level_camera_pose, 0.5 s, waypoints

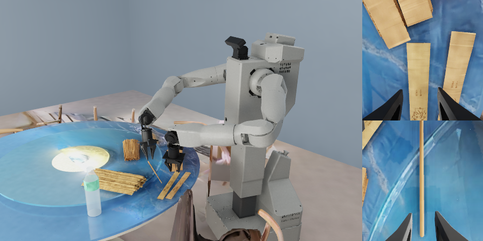R -169 809 1632, 12 94 -31, -93 0 -36, 26. L -32 842 1556, 4 99 14, 96 0 -29, 40. Base. Camera 891, 0 34 94, 100 0 0
R458702658512594469407500464026 L492711639504599514596500471040 B500500500

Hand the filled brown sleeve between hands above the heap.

R458703658511595470407500464025 L492712639505599514596499471040
